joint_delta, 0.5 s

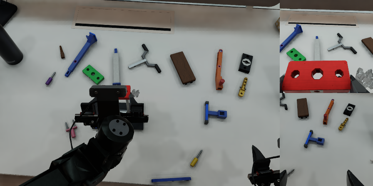R joints -4 45 41 -30 -11 -8, 286 -290 209, 81 13 -58, 17 -99 0, 70. L joints -44 93 60 4 -42 -21, 404 74 190, 92 2 -39, 3 -100 2, 76. Camera 149 0 765, 42 2 -91, 5 -100 0

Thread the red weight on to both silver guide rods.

R500500500500500500501 L500518478535505508460
